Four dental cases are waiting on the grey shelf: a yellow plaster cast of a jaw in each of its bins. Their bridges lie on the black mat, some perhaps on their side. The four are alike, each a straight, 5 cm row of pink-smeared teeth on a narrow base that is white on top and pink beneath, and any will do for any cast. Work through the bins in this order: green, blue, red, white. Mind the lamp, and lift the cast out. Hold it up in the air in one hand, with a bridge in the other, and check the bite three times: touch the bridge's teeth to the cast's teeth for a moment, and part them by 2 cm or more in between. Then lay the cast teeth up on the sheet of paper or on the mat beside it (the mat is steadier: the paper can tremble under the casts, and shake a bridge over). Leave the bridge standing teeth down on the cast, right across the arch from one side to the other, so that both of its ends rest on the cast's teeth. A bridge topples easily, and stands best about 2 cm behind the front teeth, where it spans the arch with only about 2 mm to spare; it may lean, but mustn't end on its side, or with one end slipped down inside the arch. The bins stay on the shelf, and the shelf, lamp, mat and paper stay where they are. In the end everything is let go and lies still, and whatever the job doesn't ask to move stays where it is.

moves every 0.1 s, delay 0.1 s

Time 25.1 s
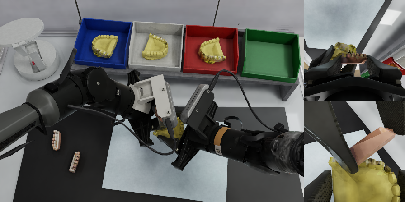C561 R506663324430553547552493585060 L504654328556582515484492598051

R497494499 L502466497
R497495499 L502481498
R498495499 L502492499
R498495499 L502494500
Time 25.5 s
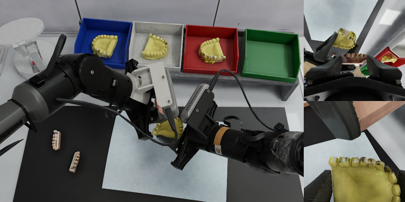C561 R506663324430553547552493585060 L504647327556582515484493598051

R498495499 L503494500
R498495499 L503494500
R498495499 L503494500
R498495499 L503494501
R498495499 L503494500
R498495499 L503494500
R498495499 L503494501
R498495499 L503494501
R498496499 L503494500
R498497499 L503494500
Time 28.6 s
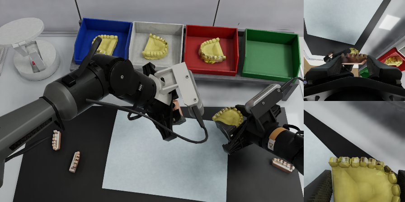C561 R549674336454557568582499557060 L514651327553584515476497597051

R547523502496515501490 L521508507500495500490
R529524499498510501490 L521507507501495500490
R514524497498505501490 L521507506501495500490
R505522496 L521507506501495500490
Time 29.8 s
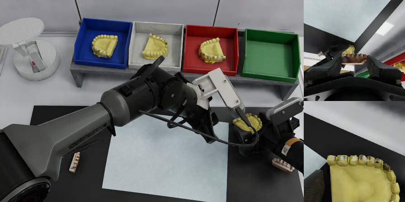C561 R560686337462558572589501546076 L532660329549585521463498593051

R504489493 L523506506503495498490
R505477488 L523506506503495497490
R506469484497501500500 L523506505503496497490
R513474489496503492500 L523506505503496497490
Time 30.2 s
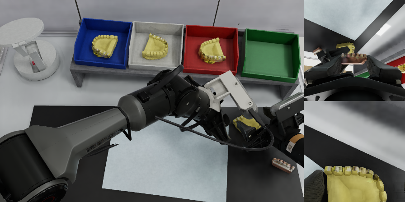C561 R561677337462556574589499546076 L538663330548584525458498591051

R521482496495505483500 L523506505503496497490
R531490505492509477500 L523505505503496496490
R537491512490513475500 L523505505503496496490
R540490515485517480500 L524505504503496496490
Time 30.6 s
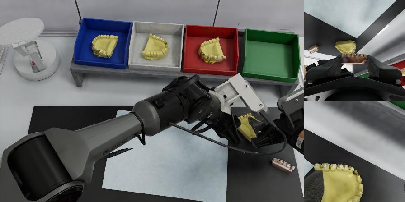C561 R569671338480566573590482540076 L544666331548583528454498589051

R540490513481520485500 L524505504503496495490
R536489508476523495500 L525504504503496495490
R532488504474524502500 L525504504503495494490
R522486499472521513500 L525504504503495494490
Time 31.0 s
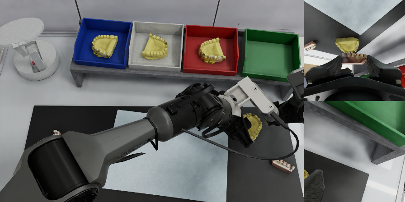C561 R582666344506580560594476523076 L550669332550581531449498586051

R513484496471517522500 L524504503503495493490
R507485492473511527500 L524503503502495493490
R503486490475506529500 L523503504501495492490
R498487490480500528500 L521502504501495493490
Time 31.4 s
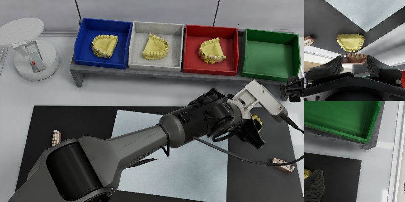C561 R587658345492593537599505509076 L556672332551578535443501583051

R495487490484497527500 L519501503501496493490
R494493491490497519500 L514499502501498495490
R494499493494498511500 L510497501502499496490
R495502495496499505500 L508496501502500497490
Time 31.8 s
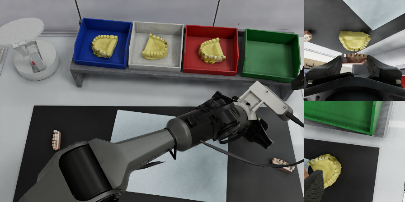C561 R587654344472592527596527508076 L559674333553577536440503580051

R497503496497499503500 L507496501502501497490
R497503496498499503500 L506496500502501498490
R498504496498499503500 L506496501502501498490
R498504496498500503500 L506497501502501498490
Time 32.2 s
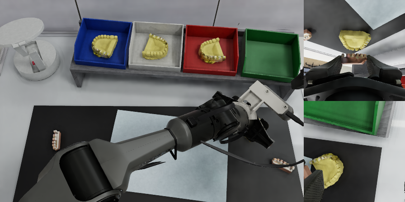C561 R587653344472592527596527509076 L559674333553576537440504580051

R497504496497500502500 L506496500502501498490
R497504496497500502500 L506497500502501498490
R497504496497500503500 L506497500
R497504496497500502500 L506497500
R497504496497499502500 L506497500
R497504496497500502500 L506497500
R497504496497500502500 L505497500
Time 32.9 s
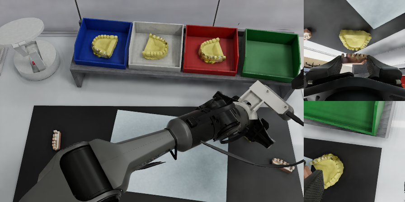C561 R587653344472592527596527509076 L560673333554576537440504580051

R497504496497499502500 L503497500
R497504496497499502500 L502498501
R497504496497499502500 L501499501
R497504496497499502500
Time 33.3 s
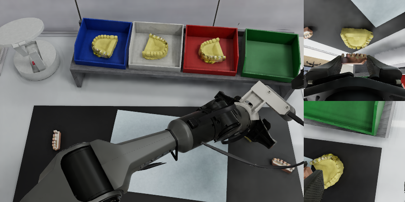C561 R587654344472592527596527508076 L561673333555575537440504580051

R497504496497499502500
R497503496498499502500
R498503497
R499502498
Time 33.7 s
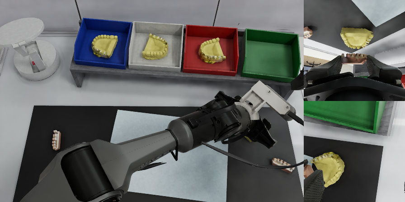C561 R586654344471592526596528509076 L561673333555575537441504580051

R499502498
R499501498 L503505504
R499501498 L506511508
R499502498 L507514510500499500490
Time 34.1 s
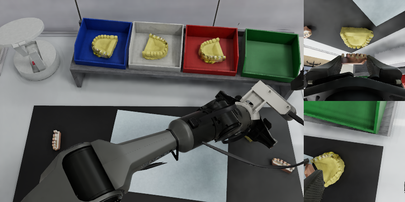C561 R586654344471592526596528509076 L562674334555574538441504580051

R499502498 L506515510
R499502498 L503512509
R499502498 L500508507
R499502498 L497507505
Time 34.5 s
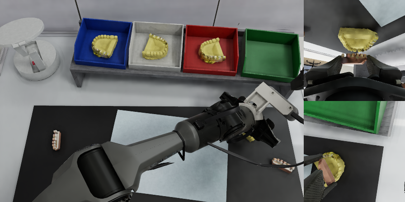C561 R586654344471592526596528509076 L565678336556574538441504580051

R499502498 L496506504
R499502498 L495506504
R499501498 L496505504
L496504504
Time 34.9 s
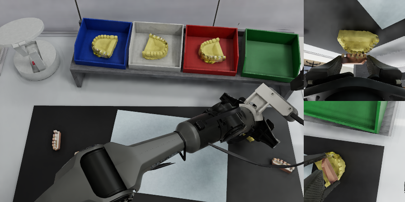C561 R586654344470592526595529509076 L565680335555574538440504580051

L496503504
L496501504
L496501504
L496501504
L496500504
L496501504
L496501504
L496501504
L496501504
L496501504
L497501503
L498501502
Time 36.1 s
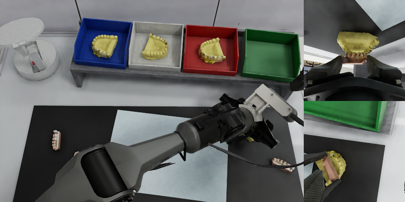C561 R586654343470592525595529509076 L565680336555575538440504580051

hold
hold
hold
hold
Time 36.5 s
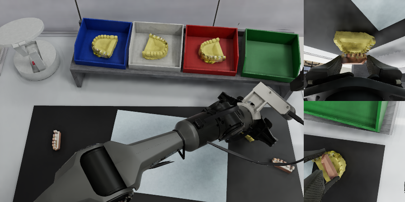C561 R586654343470592525595529509076 L564680337555575538440504580051

hold
R496497501499504503517 L500503500
R492494502499506505517 L500504500
R486490503499510508508 L500504499
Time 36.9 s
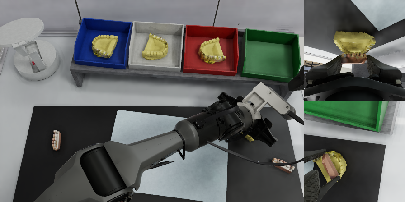C561 R585654343469592525595531506092 L564680337555575538440504580051

R483486504500512509500 L500503500
R479483504500513511500 L500502500500499500530
R477482504500513512500 L500502499500499500530
R474481504499513513500 L500502499500500500520
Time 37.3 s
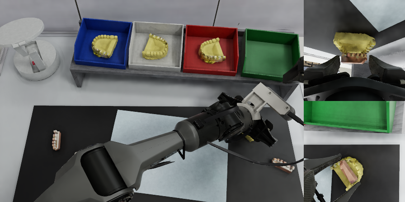C561 R581650344463588529591541491092 L564681337555575538440503580077

R473481503498513514500 L500502499
R472481502498513514500 L500493498
R472481502498513514500 L499485497
R471481501497512514500 L498473497
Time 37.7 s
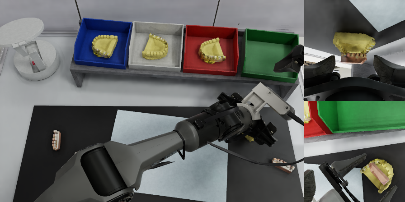C561 R573645345455583533581554476092 L564681337554575538440503580079

R471481501497511515500 L498461496
R470483499496510515500 L485464496499500504463
R469484497496510515500 L472472495498501509463
R468487495495508514500 L454486494493499513476
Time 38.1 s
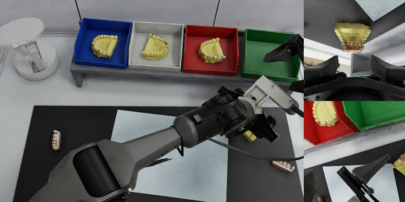C561 R564641345446576536567564463092 L561670336552577538440501580047

R468489493494507514500 L442498494489496515495
R467491492494506513500 L431505495485492514500
R466493489494505512500 L427506495483489513500
R466494488494503511500 L424505493482487511500
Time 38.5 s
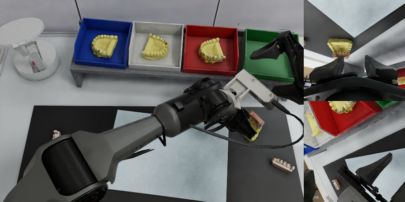C561 R554639342438571534554570452092 L540671335536588530435501576043

R467495487494502510500 L422504492482485510500
R467496487494502510500 L420504491482483508500
R467497486495502510500 L419504490482481507500
R468497486495502509500 L419504489483479506500
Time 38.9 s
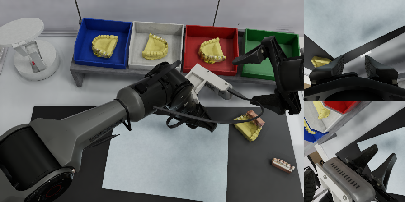C561 R543638337430566529544571445092 L514672334522596519422506563043

R469497486494502509500 L419504488483479506500
R469497485494501509500 L419504487485478506500
R469497484493501509500 L419503486486478505500
R469497484493501509500 L420503485488477505500
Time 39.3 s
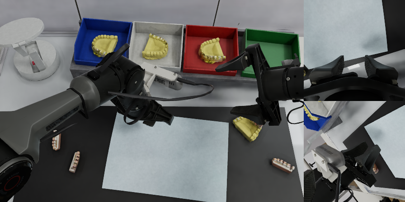C561 R534639332424560525536570439092 L487673332512599508409508542043

R470497484493502508500 L422502485490477504500
R471498485493502508500 L424502485492477504500
R472498485493502508500 L426502484493478504500
R474498486493502507500 L430502484495479504500
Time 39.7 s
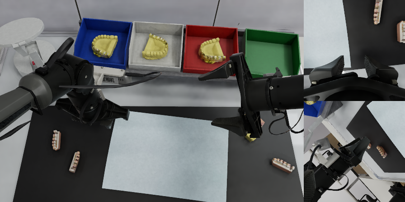C561 R524639326419555520529567431092 L461674329507600502402506516043

R476497486493502507500 L434501485497481505500
R479497488494502506500 L443501487498484504500
R482497489495501505500 L450500490500486504500
R488497494497501503500 L469500493500491503500
